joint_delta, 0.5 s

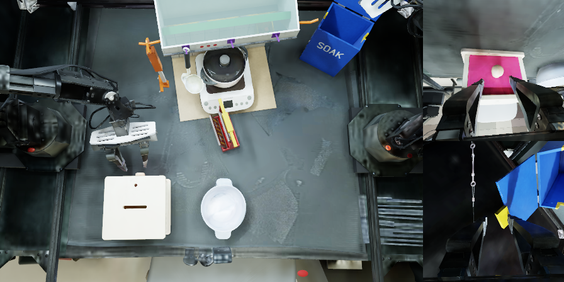R joints -51 -25 28 -39 66 -174, 318 -360 283, 66 -21 -72, -46 65 -61, 32. L joints 10 -7 49 -43 57 -66, -87 209 90, -58 -10 -81, 20 -98 -2, 40. Camera -177 14 870, 20 0 -98, 2 -100 0

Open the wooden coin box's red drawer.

R584469456531594552499 L500500500500500500501
